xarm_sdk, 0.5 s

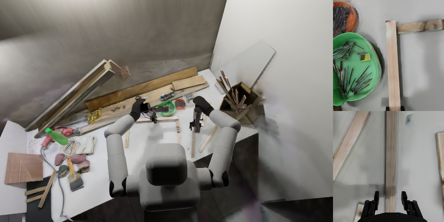R 436 -249 39, -27 6 -96, 21 98 0, 44. L 562 56 39, 12 -28 -95, -99 3 -13, 21. Camera -118 2 1311, 51 -3 -86, -9 -100 -2
right.set_servo_cartesian([436.4, -248.6, 39.5, -180.0, -16.1, 168.0])
right.set_gripper_position(528)
left.set_servo_cartesian([562.2, 56.0, 39.2, -172.0, -15.9, -94.1])
left.set_gripper_position(248)

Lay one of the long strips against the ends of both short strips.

right.set_servo_cartesian([436.7, -247.8, 39.5, -180.0, -16.1, 168.0])
right.set_gripper_position(535)
left.set_servo_cartesian([565.6, 54.2, 27.8, -171.4, -15.9, -94.7])
left.set_gripper_position(95)
